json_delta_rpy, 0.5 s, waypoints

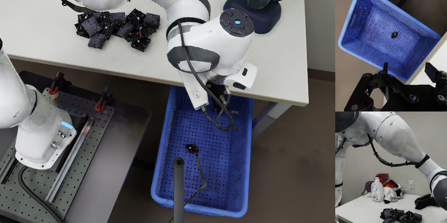R 214 -508 121, 0 0 -100, 80 60 0, 78. Camera -152 -481 831, 37 12 -92, 30 -95 0

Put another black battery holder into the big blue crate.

{"arm": {"position": {"x": 3.8, "y": 1.2, "z": 2.0}, "rotation": {"roll": 0.3, "pitch": 0.3, "yaw": 0.3}, "grip": 0.87}}
